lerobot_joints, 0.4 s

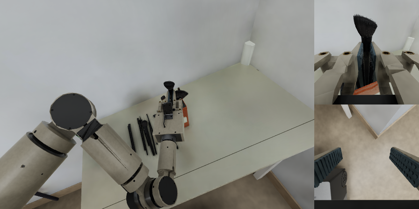R joints 118 -87 69 82 -9 -59 -154, 411 -447 -234, 32 -3 -95, -2 -100 2, 76. L joints -40 107 42 -99 -35 112 -145, 667 188 213, 95 28 -14, 29 -96 3, 12. Base. Head 25 53. Camera 341 19 607, 53 39 -75, 35 -91 -23
{"right_j1.pos": 117.8, "right_j2.pos": -87.2, "right_j3.pos": 69.0, "right_j4.pos": 82.3, "right_j5.pos": -9.2, "right_j6.pos": -58.5, "right_j7.pos": -154.1, "right_grip.pos": 100, "left_j1.pos": -39.9, "left_j2.pos": 106.5, "left_j3.pos": 42.1, "left_j4.pos": -99.2, "left_j5.pos": -34.6, "left_j6.pos": 111.7, "left_j7.pos": -145.4, "left_grip.pos": 16, "forward.pos": 0.0, "left.pos": 0.0, "turn_left.pos": 0.0, "pan.pos": 25.0, "tilt.pos": 52.9}

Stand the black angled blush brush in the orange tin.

{"right_j1.pos": 117.8, "right_j2.pos": -87.2, "right_j3.pos": 69.0, "right_j4.pos": 82.3, "right_j5.pos": -9.2, "right_j6.pos": -58.5, "right_j7.pos": -154.1, "right_grip.pos": 100, "left_j1.pos": -34.7, "left_j2.pos": 106.2, "left_j3.pos": 43.5, "left_j4.pos": -95.9, "left_j5.pos": -30.6, "left_j6.pos": 111.8, "left_j7.pos": -144.9, "left_grip.pos": 0, "forward.pos": 0.0, "left.pos": 0.0, "turn_left.pos": 0.0, "pan.pos": 25.0, "tilt.pos": 52.8}
